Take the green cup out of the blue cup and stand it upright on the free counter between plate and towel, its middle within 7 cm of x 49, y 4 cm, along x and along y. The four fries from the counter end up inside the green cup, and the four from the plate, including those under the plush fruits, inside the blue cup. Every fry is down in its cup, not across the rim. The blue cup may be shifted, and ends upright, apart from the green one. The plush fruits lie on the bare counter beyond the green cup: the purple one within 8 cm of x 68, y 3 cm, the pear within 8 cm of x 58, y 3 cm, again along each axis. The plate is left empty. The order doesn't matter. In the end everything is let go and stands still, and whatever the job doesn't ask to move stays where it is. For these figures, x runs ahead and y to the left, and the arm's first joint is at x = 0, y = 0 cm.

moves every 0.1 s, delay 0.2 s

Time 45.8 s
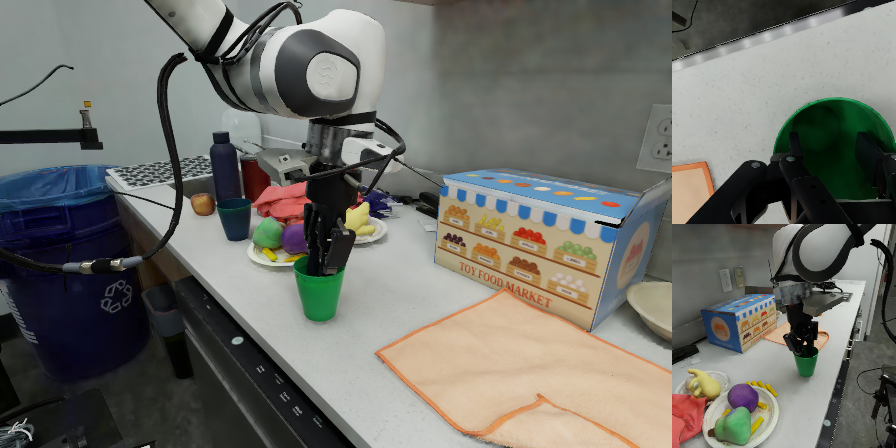C522 R492571374483598493463500593045e429449303

R500501500500499499540
R499500500500499499540
R499500500500499499540
R499500500500499499540
R499500500500499499483
R499500500500499499483
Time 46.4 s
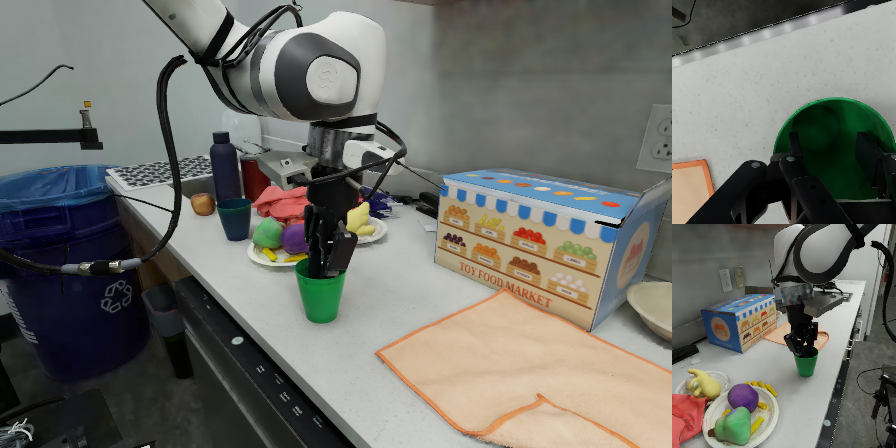C522 R493572374483598494462500593045e429449303

R499500500500499499483
hold
hold
R501499498
R501498498500500500485
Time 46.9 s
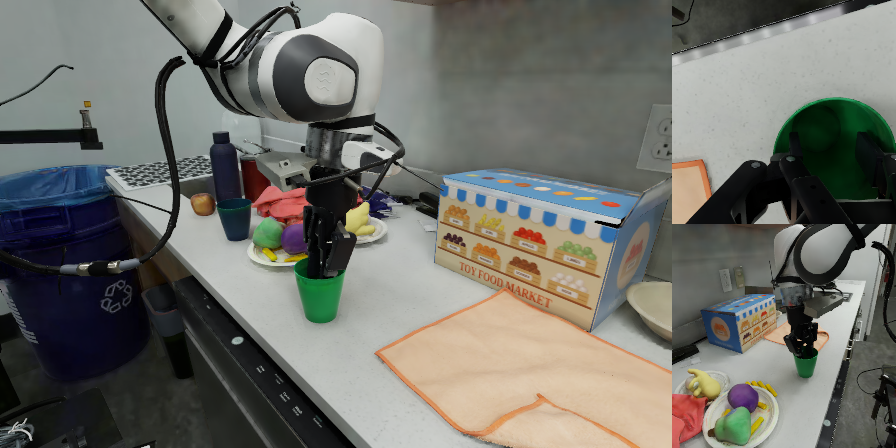C522 R492572374484598494462500592044e429449303

R500498498500500500495
R500498498
R499498499
R499498499
R499498499
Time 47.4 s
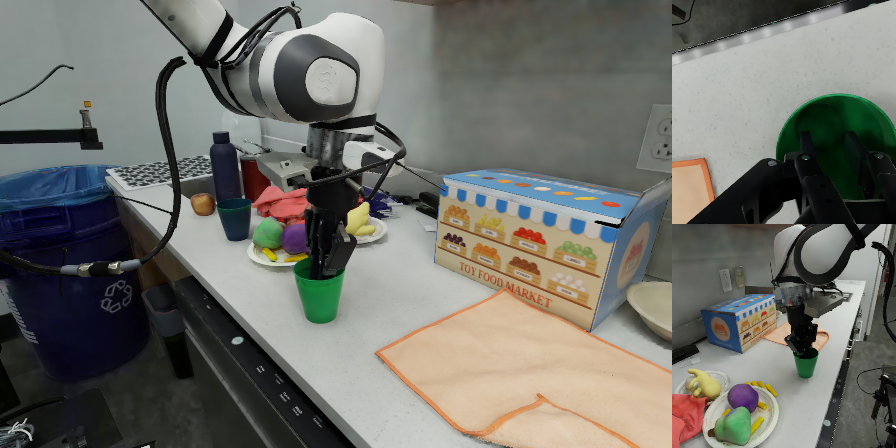C522 R493572374484599494462500592029e428449303

R499498499
R499499499
R498499499
R498480500
R498461501
R496450515500500499500
R494445530500500498500
R491460543500501498500
R489477549500502498500
R490491550499503498500
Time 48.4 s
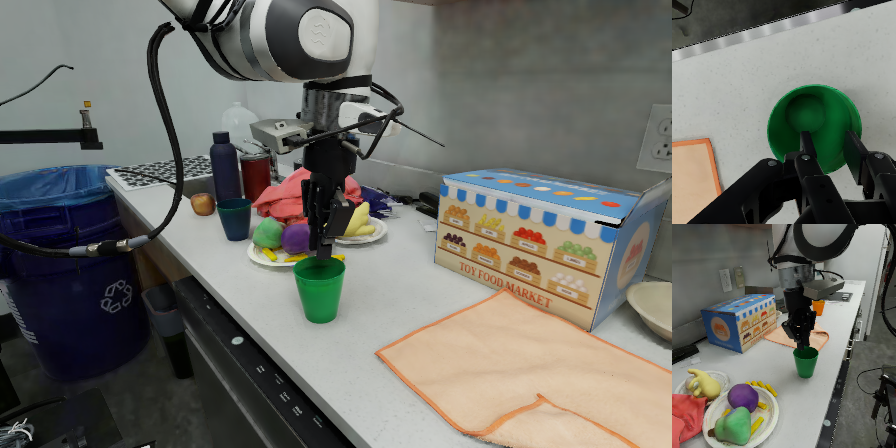C522 R492557379488599496460499591029e425448301

R492499550499503498500
R495502552499503498500
R496502554499503498500
R497502556500503497500
R497502558500503497500
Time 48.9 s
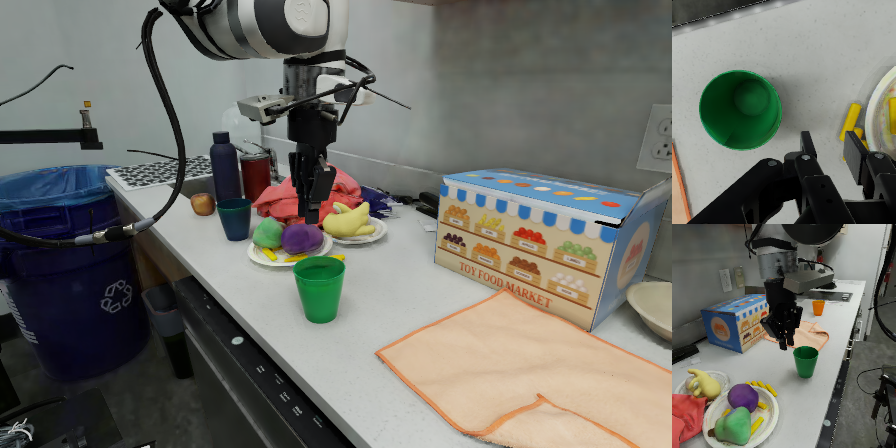C522 R487553395492600497459499591029e426449305

R497502557500503497500
R497503558500503497500
R498505556501504497500
R498506551500504497500
R499507543500504498500
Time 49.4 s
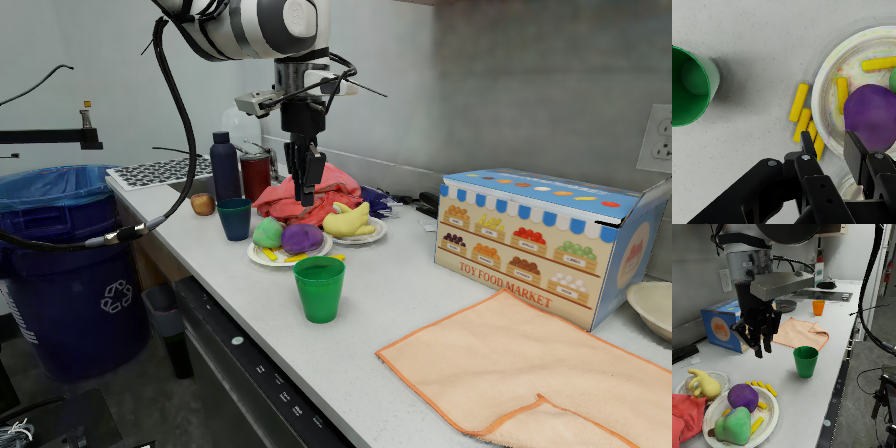C522 R485552413497600499459499591029e430452313

R500512535500503499500
R501515528500503499500
R502517523499503499500
R501517520499504499500
R500516518499504500500
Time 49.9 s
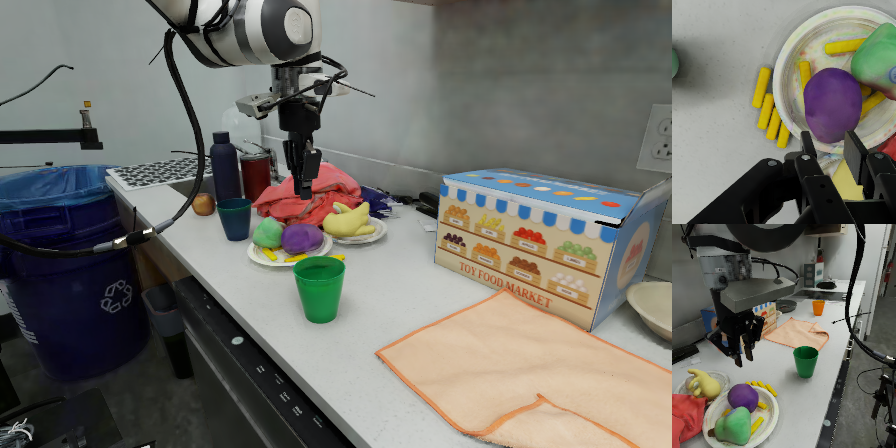C522 R484554423499600500459499591029e433455319

R500515517500503500500
R500514516500503500500
R500513516499503500500
R500512515499503499500
R500510514499503499500
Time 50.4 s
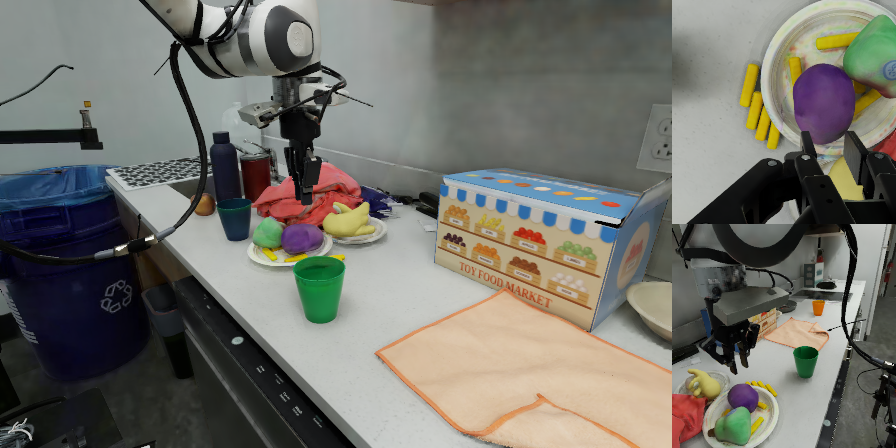C522 R484557426500600501459499591029e434457321

R500509512499503500500
R500508510499503500500
R501507509499503500500
R501507508499504500500
R500506508499503500500
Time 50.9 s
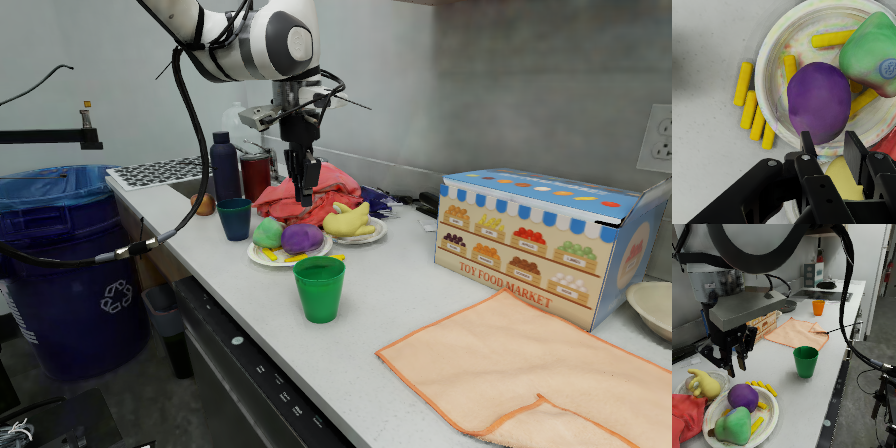C522 R484558427500600501459499591029e435458323

R500507508499503500500
R500507508499503500500
R500507508499503500500
R500507508499503500500
R500507508499503500500
R501506507
R501504505
R502502502
R502500500
R502499499
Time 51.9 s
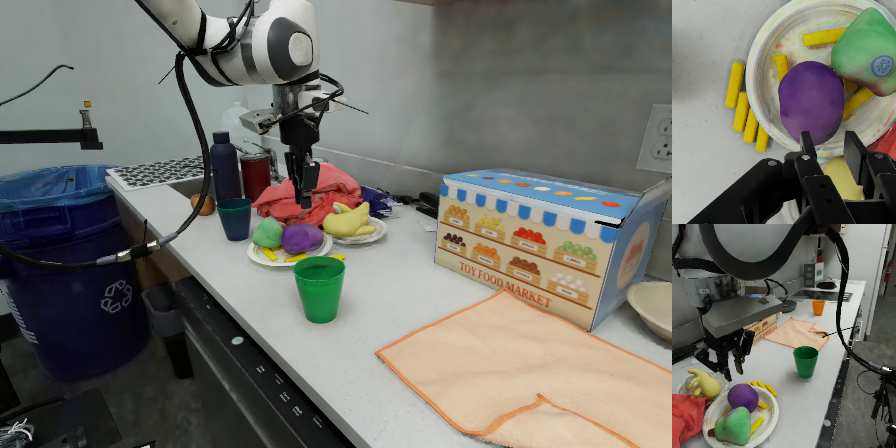C522 R483560430500600500461500592029e436459324

R501499498
R500499498
R500500498
R500500498
R500500498
R500500498
R500500498
R499500498
R498505497499500500540
R497509496500500500540
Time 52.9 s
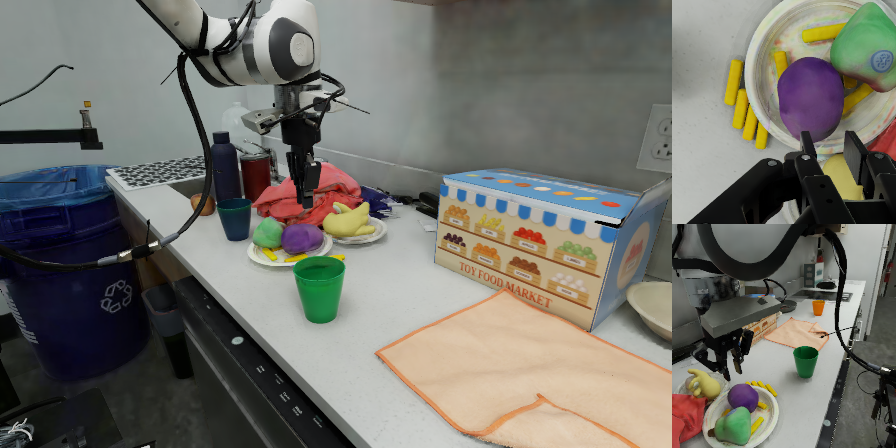C522 R484560430500600500461500592029e436460325

R496514495500500500540
R495517494500500500540
R495519494501500500538
R495519494501500499528
R496521494501500499519
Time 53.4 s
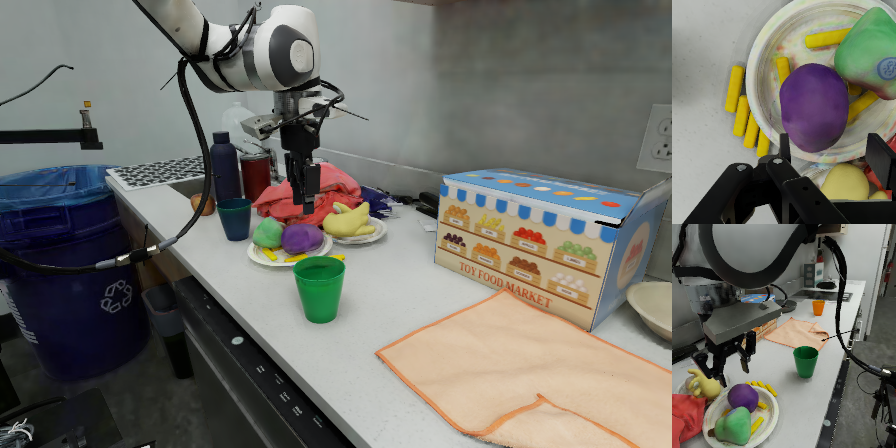C522 R483564429499600499461501592068e436460326

R496522495501500499510
R497525496
R498526497
R499524497
R499517498
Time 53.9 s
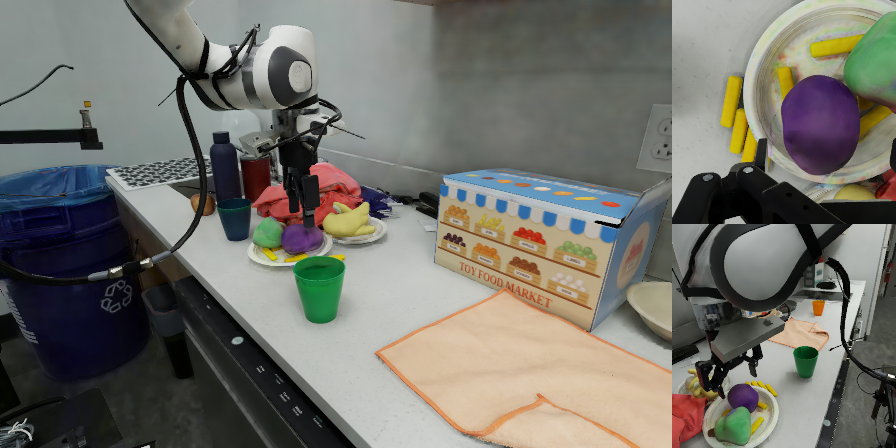C522 R482572428499600498461501592088e437461327

R499514498
R499511498
R499511498
R499511498
R499511498
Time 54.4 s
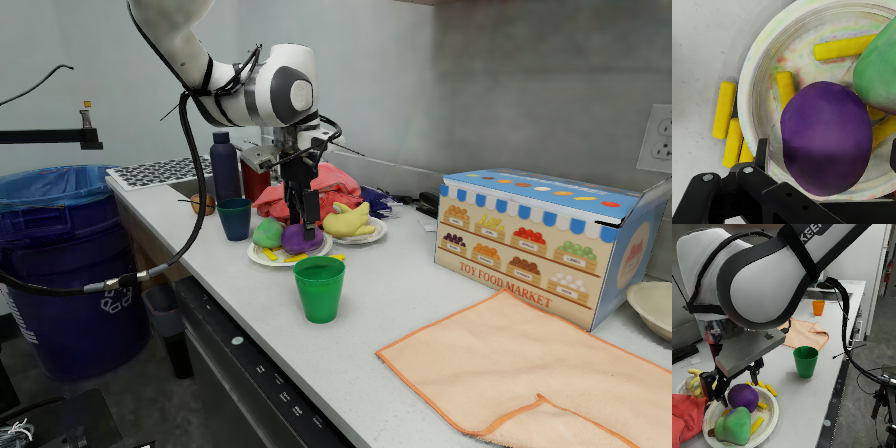C522 R482577428499600498461501592088e438463329

R499512498
R499510498
R499507498
R499504498
R499502498
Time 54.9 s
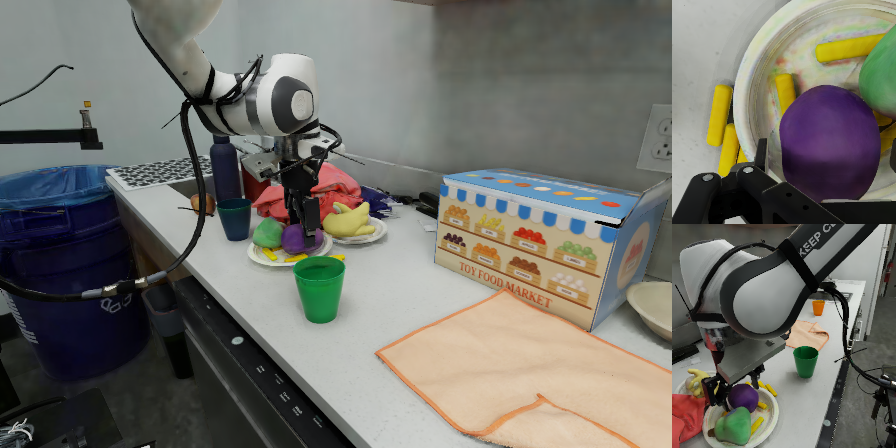C522 R482581428499600498461501592088e439464329

R499501498
R498501497
R498499496
R499498496
R499496497
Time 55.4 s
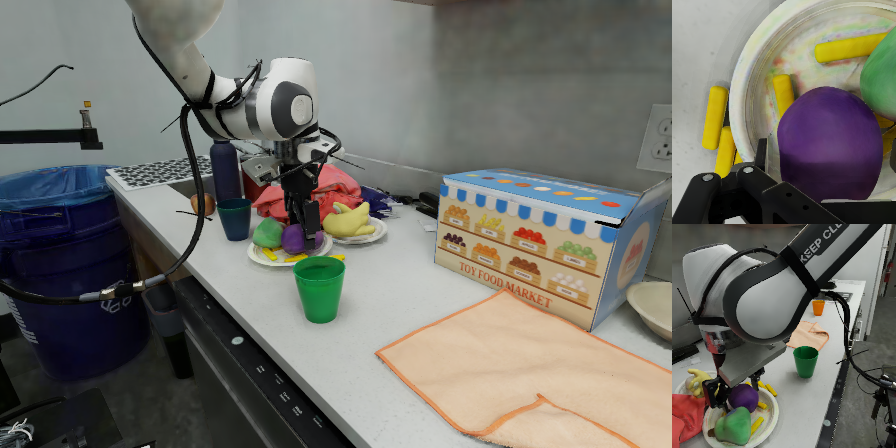C522 R482582428500600499461500592088e439464330

R499496497
R499496497
R499496497
R499496497
R499496497
R499496497500500500460
R500497497500500500460
R500498498500500500460
R500499499500500500460
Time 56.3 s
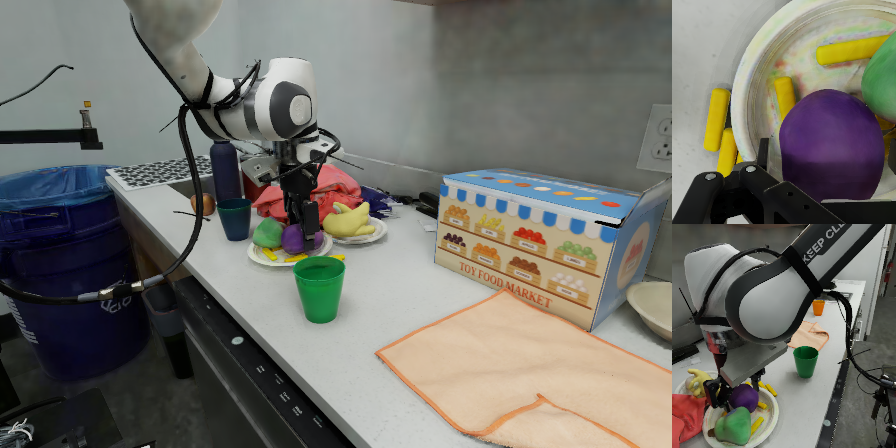C522 R482582428500600500461500592075e439464329

R500500499500500500460
R500500499500500500460
R500500499500500500460
R500500500500500500460
hold
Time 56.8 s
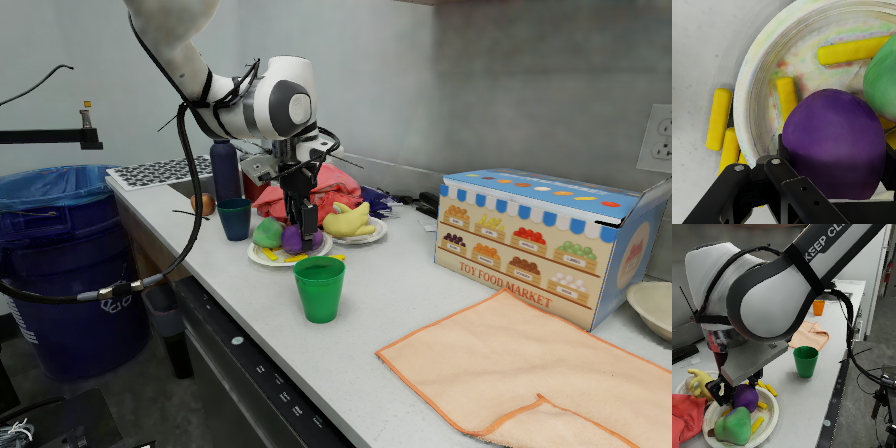C522 R482581427500600500461500592061e438463328

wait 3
R500481500
R500462500
R500445499
R498434498
R497450499
R495471500499500503490
